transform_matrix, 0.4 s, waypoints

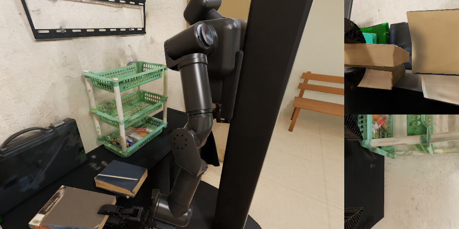R 197 -211 158, 98 0 -21, 0 -100 1, 105. L 154 554 53, 88 47 4, 4 1 -100, 39. Camera -294 745 680, 51 -73 -45, -82 -57 0
right matrix: 0.207 0.000 0.978 0.197 0.009 -1.000 -0.002 -0.211 0.978 0.010 -0.207 0.158; gripper: 0.105
left matrix: 0.467 0.044 0.883 0.154 -0.884 0.006 0.467 0.554 0.015 -0.999 0.041 0.053; gripper: 0.039

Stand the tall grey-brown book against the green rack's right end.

right matrix: 0.208 0.001 0.978 0.197 0.009 -1.000 -0.001 -0.211 0.978 0.009 -0.208 0.158
left matrix: 0.468 0.065 0.881 0.149 -0.884 0.020 0.468 0.552 0.013 -0.998 0.067 0.081; gripper: 0.000
